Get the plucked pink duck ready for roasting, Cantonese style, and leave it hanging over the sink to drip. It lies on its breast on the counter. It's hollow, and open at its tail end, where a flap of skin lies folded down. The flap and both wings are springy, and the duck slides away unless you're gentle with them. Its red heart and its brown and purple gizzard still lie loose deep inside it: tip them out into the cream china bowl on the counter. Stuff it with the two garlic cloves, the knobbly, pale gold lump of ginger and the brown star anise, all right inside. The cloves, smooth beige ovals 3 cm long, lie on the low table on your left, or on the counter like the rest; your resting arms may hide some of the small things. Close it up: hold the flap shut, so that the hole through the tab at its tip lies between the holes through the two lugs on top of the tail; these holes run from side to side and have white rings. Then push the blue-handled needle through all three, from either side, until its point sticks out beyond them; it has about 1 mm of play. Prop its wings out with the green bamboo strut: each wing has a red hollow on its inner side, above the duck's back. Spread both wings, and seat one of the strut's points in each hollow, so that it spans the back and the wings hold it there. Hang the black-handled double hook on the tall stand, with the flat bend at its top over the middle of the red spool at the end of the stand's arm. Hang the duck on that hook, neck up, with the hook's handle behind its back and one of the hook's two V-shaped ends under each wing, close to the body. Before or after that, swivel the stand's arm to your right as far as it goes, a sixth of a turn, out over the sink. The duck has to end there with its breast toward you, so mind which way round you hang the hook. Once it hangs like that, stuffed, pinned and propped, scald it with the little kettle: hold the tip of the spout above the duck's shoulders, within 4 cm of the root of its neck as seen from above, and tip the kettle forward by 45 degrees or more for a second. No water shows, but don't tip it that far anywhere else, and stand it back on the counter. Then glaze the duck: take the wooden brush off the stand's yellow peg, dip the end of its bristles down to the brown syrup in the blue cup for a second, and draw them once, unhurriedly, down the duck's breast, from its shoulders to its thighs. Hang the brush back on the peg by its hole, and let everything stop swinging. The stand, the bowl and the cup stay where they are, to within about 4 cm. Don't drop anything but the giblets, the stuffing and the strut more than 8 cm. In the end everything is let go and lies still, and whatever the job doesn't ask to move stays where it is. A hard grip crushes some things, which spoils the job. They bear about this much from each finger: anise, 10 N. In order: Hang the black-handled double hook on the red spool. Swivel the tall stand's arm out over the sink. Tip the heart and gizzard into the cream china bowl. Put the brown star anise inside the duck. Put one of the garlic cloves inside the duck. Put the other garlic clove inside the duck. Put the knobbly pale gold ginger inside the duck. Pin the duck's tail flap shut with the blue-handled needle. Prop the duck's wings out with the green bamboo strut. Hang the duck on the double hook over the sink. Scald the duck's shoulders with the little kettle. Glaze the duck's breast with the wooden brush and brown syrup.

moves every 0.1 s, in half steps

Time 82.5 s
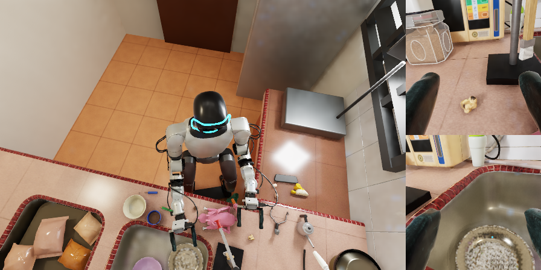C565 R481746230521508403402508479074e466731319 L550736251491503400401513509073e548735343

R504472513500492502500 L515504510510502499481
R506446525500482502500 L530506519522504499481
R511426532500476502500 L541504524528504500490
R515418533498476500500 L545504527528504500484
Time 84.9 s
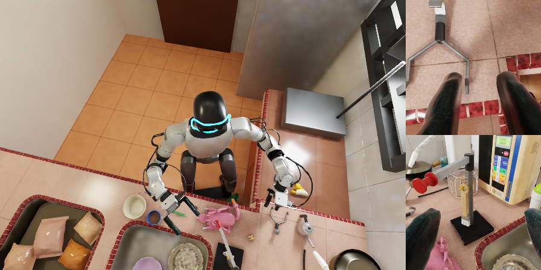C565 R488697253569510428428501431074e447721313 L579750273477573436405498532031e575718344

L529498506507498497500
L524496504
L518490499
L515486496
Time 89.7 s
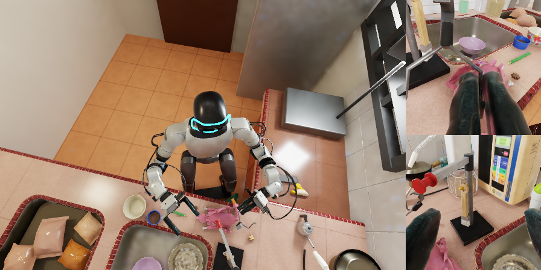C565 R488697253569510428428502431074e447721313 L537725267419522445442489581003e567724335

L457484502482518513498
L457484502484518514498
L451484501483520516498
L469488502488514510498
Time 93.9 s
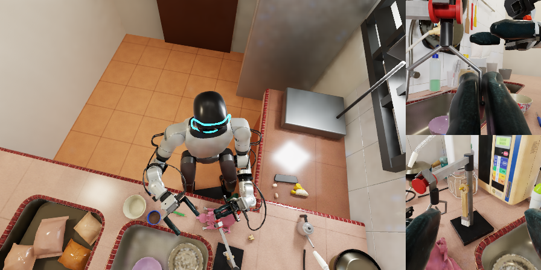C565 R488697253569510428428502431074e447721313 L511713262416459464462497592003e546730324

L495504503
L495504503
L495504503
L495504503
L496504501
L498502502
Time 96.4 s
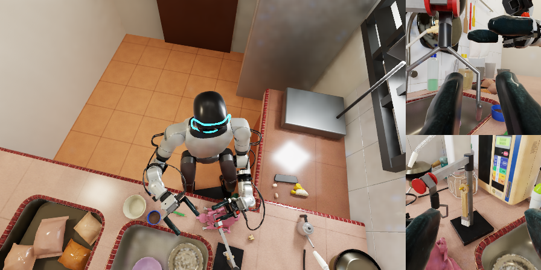C565 R488697253569510428428502431074e447721313 L510714263416459465463497593029e546730324

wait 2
L523512509
L546524519
L563532528505496497500
L568530530507492493500
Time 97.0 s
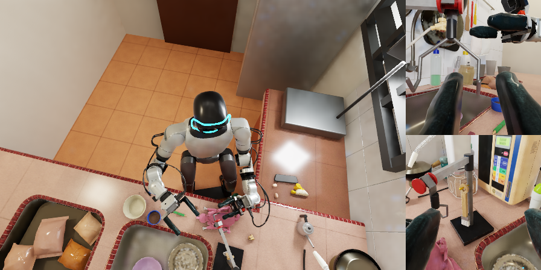C565 R488697253569510428428502431074e448720312 L519719266416461462461495592029e550730328

R512492475502516502500 L564520532511486483500
R523482451506532503500 L559510527513482478500e559500563
R531480438509542505500 L549502523518480474500e559494565
R530490434513546508500 L537496522518480474500
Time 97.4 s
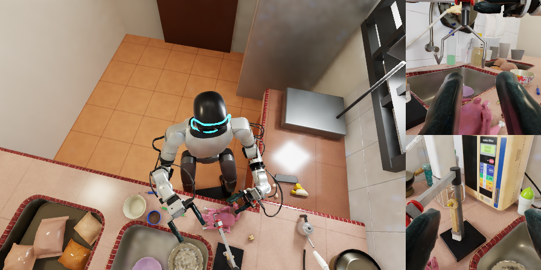C565 R493691245556510417417502444074e457718304 L530722271417478450450494586029e559730338

R528496433513548508500 L529496521520480475500
R528496433513548508500 L536496517518476472500
R544498464511544508500 L538494516518476474500
R559502495509540507500 L540496514518478476500
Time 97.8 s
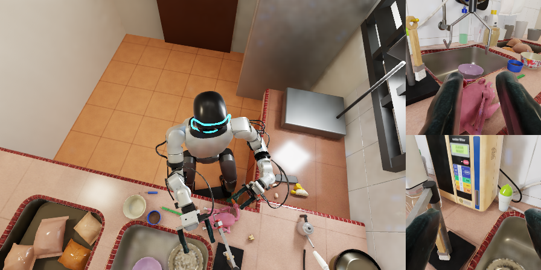C565 R500689236532517407405503469074e473713298 L535722274421498438439493579029e566727347

R549502511505528509500 L533496511513482482500
R545506523501524508500e558500517 L531498509511484483500
R552510534499522506500 L535498511513482482500
R568510543498512502500 L535500511513482482500
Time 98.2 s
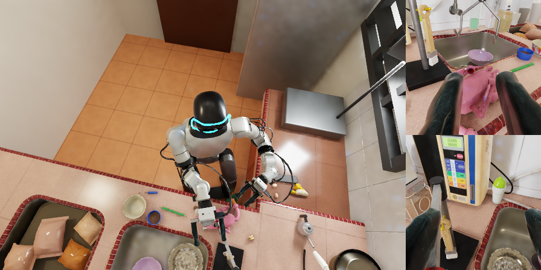C565 R507691239516520403401501484074e485713300 L539721276426510433432495573029e569724351

R539524526497506504500 L540500514515478478500
R507542507495506503500 L546500515518476474500
R485530494495494503500 L537500512513482482500
R478504487494486501500 L522498503505490493500
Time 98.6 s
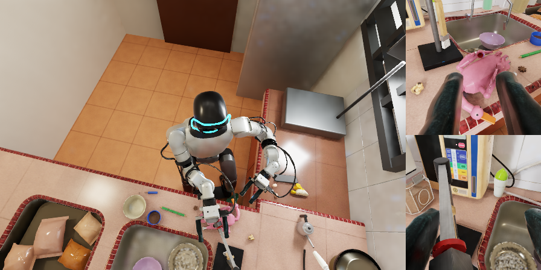C565 R509698241515520403401499484074e484718304 L544721279436526428425498566029e573720355

R471492479496474499500 L514500498500492498500
R468494473498468498500 L514502498500494498500
R472496468498460498500 L514500500
R477498464501456496500 L514502500
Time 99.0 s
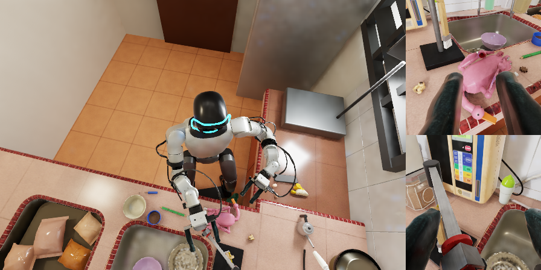C565 R502697235533519408406498466074e471716300 L545721279437526427424498565029e573720355

R491498478501470494500 L512502498
R493500479501472494500 L508502499
R497498477501470496500 L506502499
R494500475500470498500
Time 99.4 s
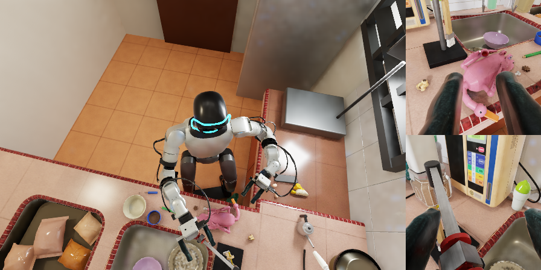C565 R500697231548519415413500451074e461713299 L546721278438527426423498564029e573720356

R495500477500480498500
R495498481500486498500
R494496483498490500500
R492496483498494502500
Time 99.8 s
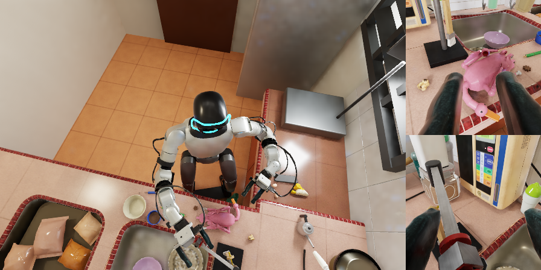C565 R499698228559519421420502441074e457709297 L546721278438527426423498564029e573720356

R490496482498496502500
R490494482498494502500
R492494487
R493494491
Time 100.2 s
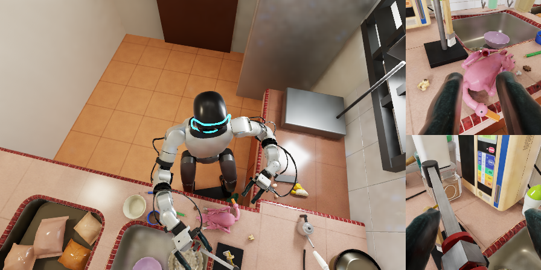C565 R498698226562520424422502437074e456707297 L546721278438527426423498564029e573720356

R495494495
R495494495
R495494495
R496494497
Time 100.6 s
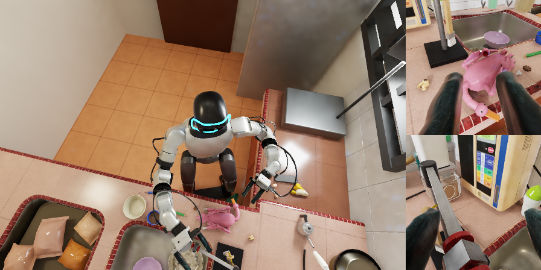C565 R498698225561520424422502438074e456707297 L546721278438527426423498564029e573720356

R496494497
R498494500
R498496500
R500496500
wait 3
R492496483
R485498465
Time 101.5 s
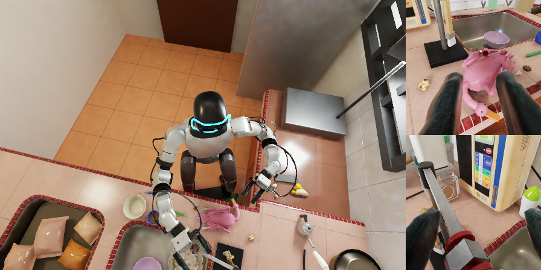C565 R497697223561519423421501438074e457706296 L546721278438527426423498564029e573720356

R484500459
R487504464
R493506479
R498506490
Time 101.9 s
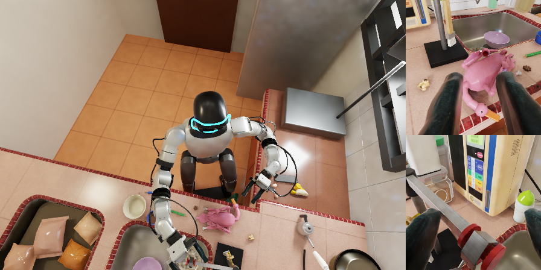C565 R495697218561518423421501438074e458702294 L546721278438527426423498564029e573720356

R501494506
R504482515
R496460526
R493450533502494498500
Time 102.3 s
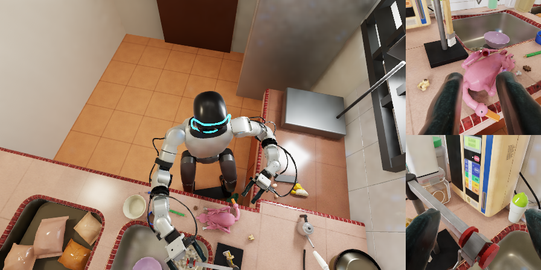C565 R493693219559519421420499440074e457701294 L546721278438527426423498564029e573720356

R478464549503494496500
R470484562505494497500
R463496571505494497500
R480500550505494497500
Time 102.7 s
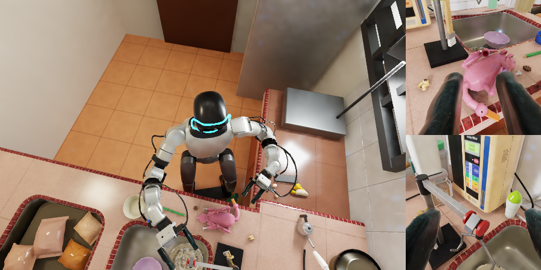C565 R486687229559518421420499440074e449702298 L546721278438527426423498564029e573720356

R484508552504490501500
R479516560507488505500
R474522569509486507500
R493532564512478512500
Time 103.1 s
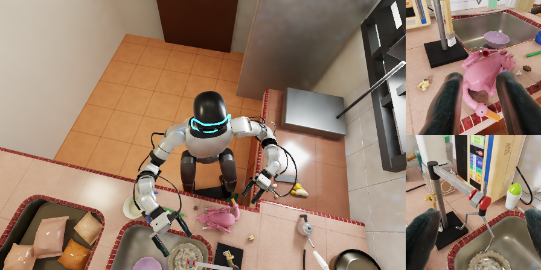C565 R481688237561521424422497437074e443704302 L546721278438527426423498564029e573720356

R508546556515472518500
R521558546519468523500
R531566539522466526500
R531568533522466528500
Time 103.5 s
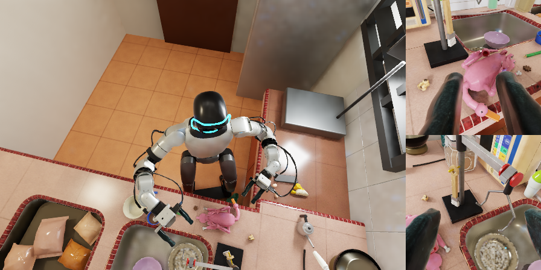C565 R484696246570538439437492423074e439701305 L546721278438527426423498564029e573720356

R528568528520470527500
R526568526520470527500
R524566526520470527500
R522564526520472529500
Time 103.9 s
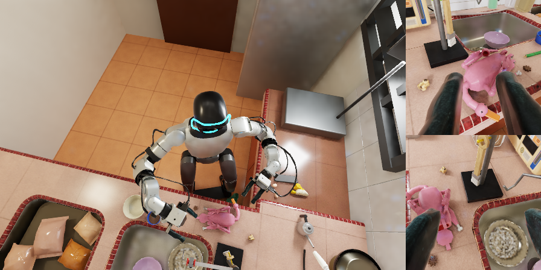C565 R489704250572552454452490413074e439697304 L546721278438527426423498564029e573720356

R520566527520472529500
R520566527520472529500
R518566527520472527500
R522566528520474527500
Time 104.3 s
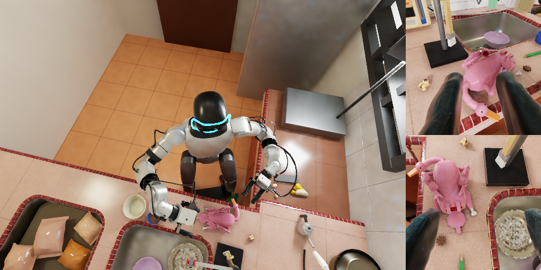C565 R493715255567570474473491404074e442694301 L546721278438527426423498564029e573720356

R524566530520472527500
R526572528520472529500
R526572526518474527500
R517556519515484520500
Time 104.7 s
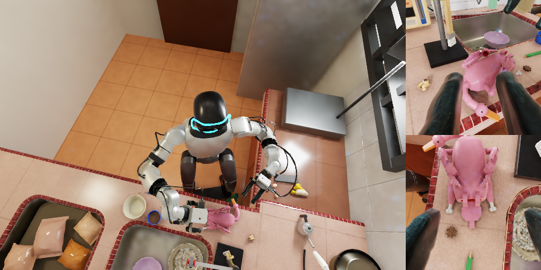C565 R499725260557582492491496400074e447694297 L546721278438527426423498564029e573720356

R515546510510492512500
R516542504507498505500
R520538501
R514534500
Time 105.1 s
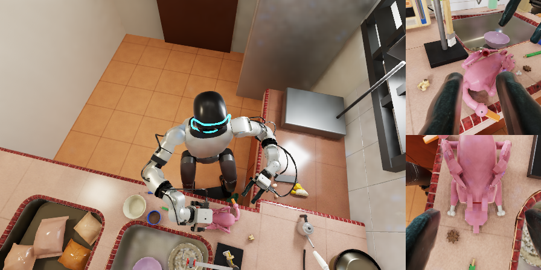C565 R502731261554584495494498400074e450696296 L546721278438527426423498564029e573720356

R512530502506500501500
R510526503
R508524503
R508522503
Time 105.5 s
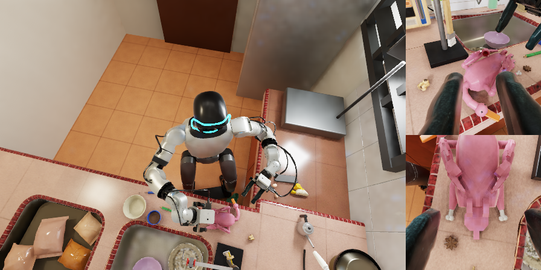C565 R503734260553584496495498400074e452698295 L546721278438527426423498564029e573720356

R510522503
R509522505506500501500
R505518505
R501514504
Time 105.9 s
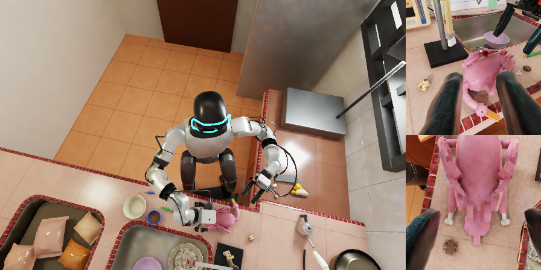C565 R505737261553585496495499400074e453699295 L546721278438527426423498564029e573720356

R499508504
R501508504
R501508504
R500506502
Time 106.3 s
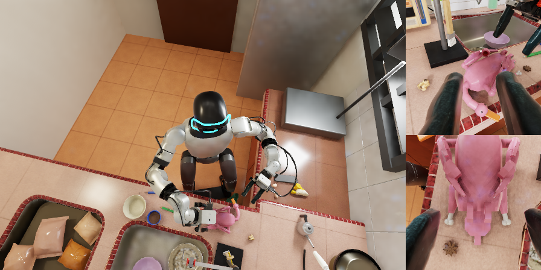C565 R505737261553585497495500400074e454699295 L546721278438527426423498564029e573720356

R499502504
hold
hold
hold
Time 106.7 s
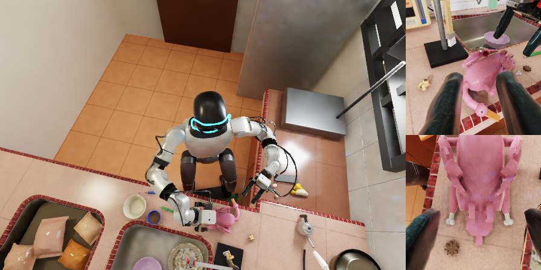C565 R505738261553585498495501400074e454700295 L546721278438527426423498564029e573720356

hold
R508512499
R516526498
R521536497
R519538495
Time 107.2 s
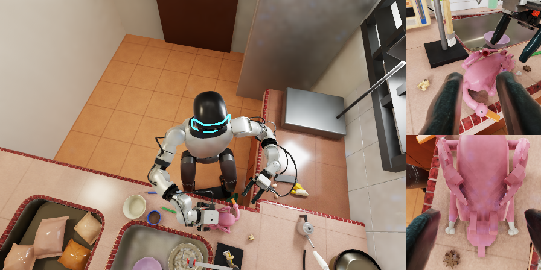C565 R508742261554584499495502400074e456702295 L546721278438527426423498564029e573720356

R519538495
R519538495
R519540497
R519540497
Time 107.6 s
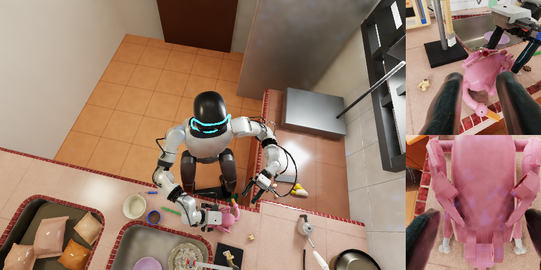C565 R512748261554584499495502400074e460705295 L546721278438527426423498564029e573720356

R512526498
R505514497
R498506498
R500504500
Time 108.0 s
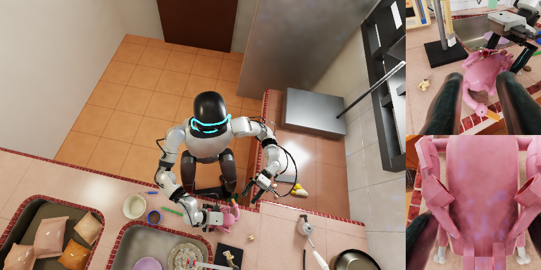C565 R513750261553584498494501400074e462706295 L546721278438527426423498564029e573720356

R502502502498498502460
R500502502498498502460
R500502500500498500460
R500502500500498500460
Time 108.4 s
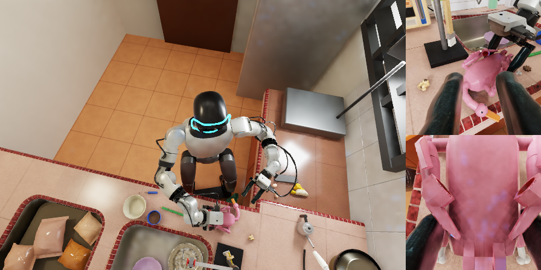C565 R513750261553585498495501400062e461706295 L546721278438527426423498564029e573720356

R500502500500500500460
hold
hold
R496472499501508504490
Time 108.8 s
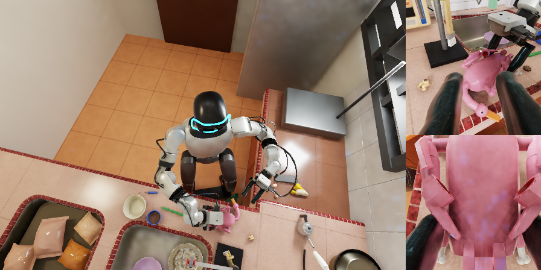C565 R513750261553585498495501400062e461705295 L546721278438527426423498564029e573720356

R490442499503516507490
R490418497503520507490
R501432496500514500490
R488438498500516498490
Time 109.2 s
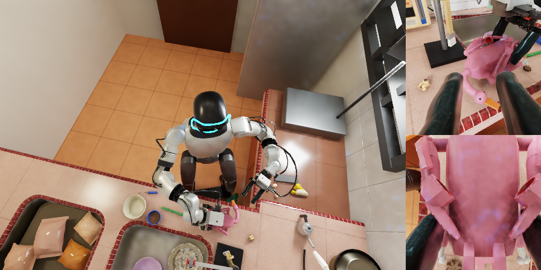C565 R510742260547588494484501401062e460700293 L546721278438527426423498564029e573720356

R470432498500522500490
R463422492498526500490
R454440497498524498490
R437460499499526496490
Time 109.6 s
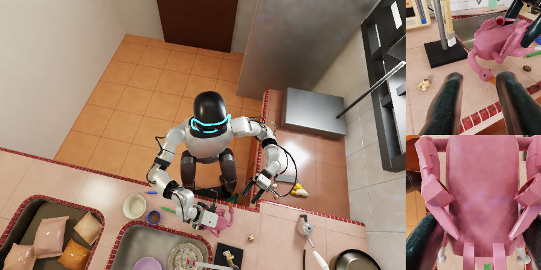C565 R501733260543589487469501405062e455697294 L546721278438527426423498564029e573720356

R427470499497526493490
R427474499497524493490
R430478498495522493490
R434480496493522493490
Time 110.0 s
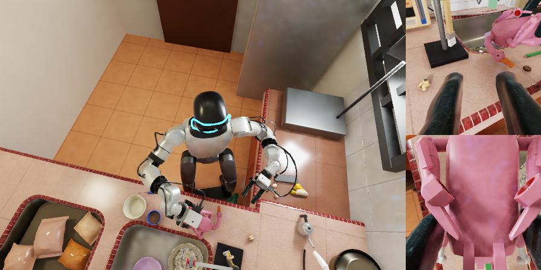C565 R487732261541589481454502411062e445697299 L546721278438527426423498564029e573720356

R456482497495516493490
R464478495493512493490
R466480495495510493490
R464484495495512495490
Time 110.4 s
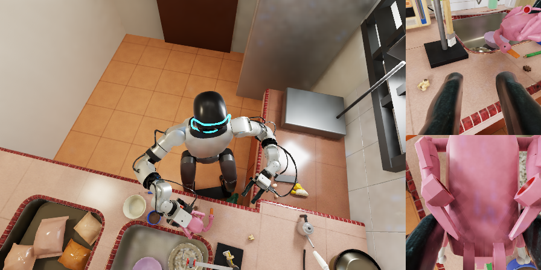C565 R479731261539589476446501416062e440697303 L546721278438527426423498564029e573720356

R475482494495508495490
R479482495495506495490
R479484493494506497490
R485486494495504495490
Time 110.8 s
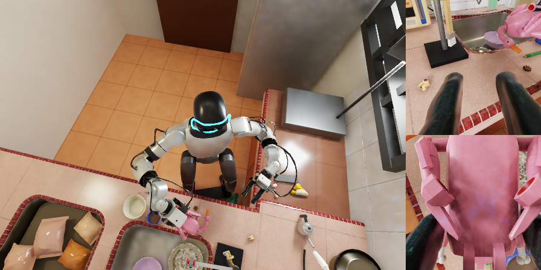C565 R475731261538589474443501418062e438697305 L546721278438527426423498564029e573720356

R487486494495504495490e486484512
R484486496495504495490e484484514
R484488496497506495490
R495488495497502495490
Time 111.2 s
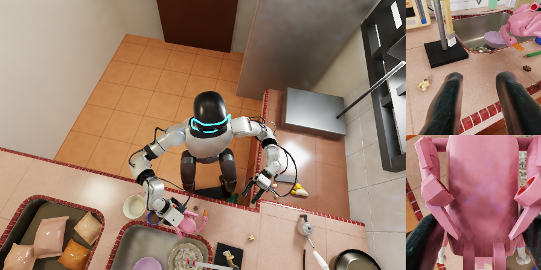C565 R472731262538588473441501419062e436695307 L546721278438527426423498564029e573720356

R495486491494502497490
R497486491494502497490
R497486491494502497490
R499486494
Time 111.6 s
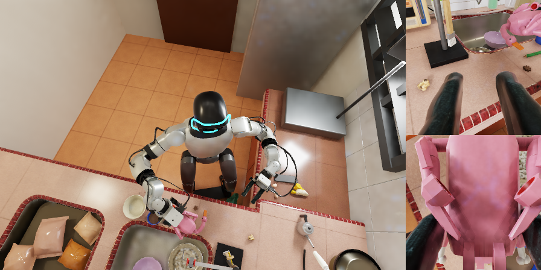C565 R472731261538588472440501420062e436695307 L546721278438527426423498564029e573720356

R499486494
R499490496
R500494498
R500496498
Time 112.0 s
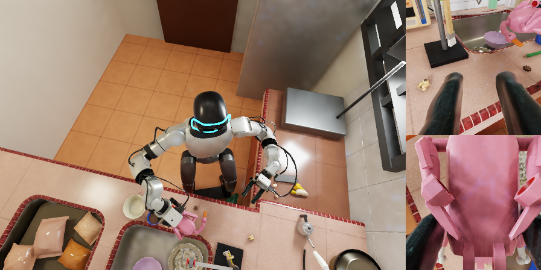C565 R472729261539587471440500420062e435695307 L546721278438527426423498564029e573720356

hold
hold
hold
R470500500500508500490
R439498501500518498490
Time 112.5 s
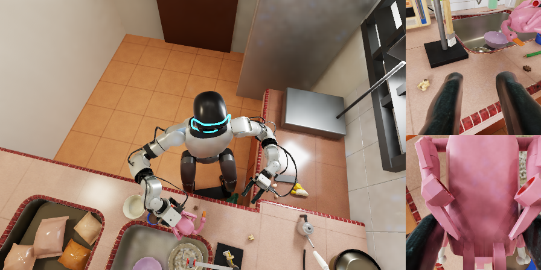C565 R468730261538587470437500422062e434695309 L546721278438527426423498564029e573720356

R421496500498524498490
R454494499497514495490
R454492497497514495490 L480508501505502497500
R442492497497518495490 L460516500507506493500
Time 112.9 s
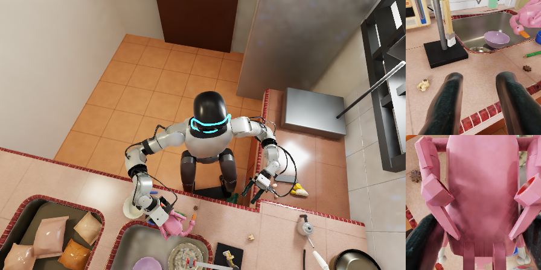C565 R459730261536587466431501428062e430694314 L546721278439527426423499563029e573720356

R419494500498524498490 L443524502512510490500
R448492498496516497490 L461520502509506491500
R450490497496516497490 L461524502511506492500
R440492497496518497490 L455524501512506490500
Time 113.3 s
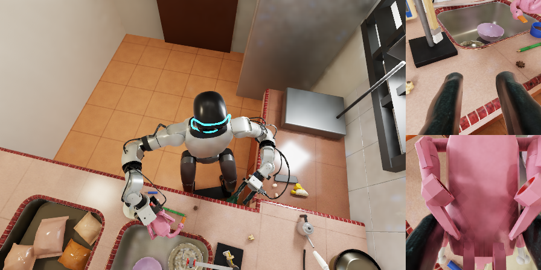C565 R448729262532586461423501437062e428692319 L538724278437534430425499567029e574720352

R417496500498526498490 L443528502512508488500
R443496500498518498490 L461522504509506491500
R444494498492518497490 L457526506511508492500
R433494500490520497490 L447528502514508490500
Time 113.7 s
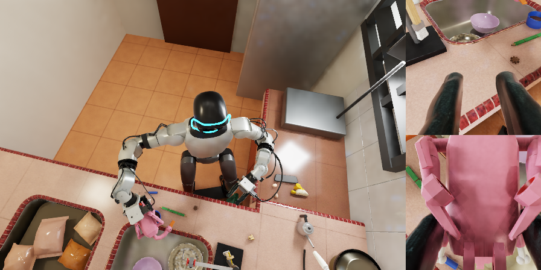C565 R435730262528585456414501448062e426691323 L529727277437542435428501570029e573721346

R429494500490522497490 L443528502514510490500
R452488495479518491490 L436536507516510488500
R470490496470514487490 L430540506518510485500
R484490496473510490490 L444532508514510488500
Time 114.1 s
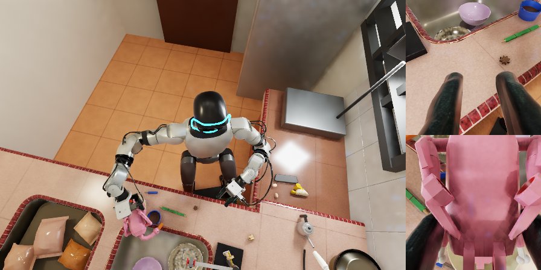C565 R426731264525581447409502459062e425693328 L519731277436549440432500573029e570723337

R496480489467506489490 L444536510516510486500
R499484490463506488490 L438538507517510484500
R501492496473506490490 L447530504514508488500
R499484494469506491490 L451538505517508484500
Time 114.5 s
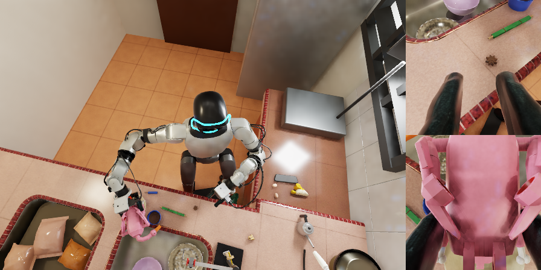C565 R425731263528567431407501463062e425700335 L509736277437559449436499577029e563724327

R499486496465506491490 L441542503517510484500e461496452
R500494500473506492490 L451532503512508488500e471492461
R499488496473504494490 L461542504510506489500
R498490498473504494490 L462542500507506495500
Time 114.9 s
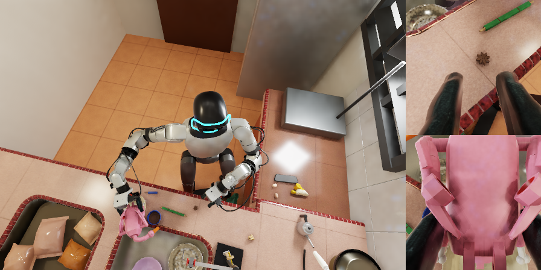C565 R425730262529555421406501467062e426705340 L502741277440566455439498579029e558724322

R498498502475506492490 L462536494503506494500
R498496502477504494490 L471532492
R498494502480502497490 L481530491
R497498504484502498490 L483524493
